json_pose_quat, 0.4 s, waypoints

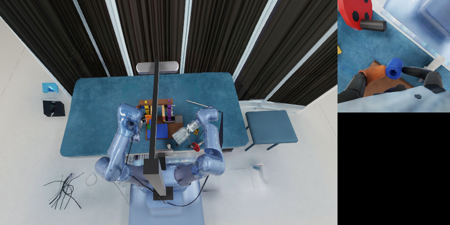R 255 -127 74, 3 -7 -100, -61 79 -7, 24, tips 3 102 109, -8 123 134, -13 79 74, -29 85 66, -47 88 59. L 464 156 230, 91 3 42, 41 15 -90, 14, tips -4 105 107, 14 121 132, 23 76 91, 36 82 75, 55 87 71. Camera -157 -29 1265, 47 -2 -88, -5 -100 -1
{"right": {"position": [0.255, -0.127, 0.074], "rotation": [0.002, -0.321, 0.946, -0.038], "gripper": 0.024, "thumb": [0.003, 0.102, 0.109], "index": [-0.008, 0.123, 0.134], "middle": [-0.013, 0.079, 0.074], "ring": [-0.029, 0.085, 0.066], "little": [-0.047, 0.088, 0.059]}, "left": {"position": [0.464, 0.156, 0.230], "rotation": [0.643, -0.360, 0.400, -0.546], "gripper": 0.014, "thumb": [-0.004, 0.105, 0.107], "index": [0.014, 0.121, 0.132], "middle": [0.023, 0.076, 0.091], "ring": [0.036, 0.082, 0.075], "little": [0.055, 0.087, 0.071]}}

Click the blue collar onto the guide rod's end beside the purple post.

{"right": {"position": [0.271, -0.126, 0.094], "rotation": [-0.061, -0.211, 0.975, 0.043], "gripper": 0.000}, "left": {"position": [0.464, 0.149, 0.230], "rotation": [0.637, -0.359, 0.400, -0.552], "gripper": 0.000, "thumb": [-0.003, 0.104, 0.108], "ring": [0.036, 0.082, 0.076]}}
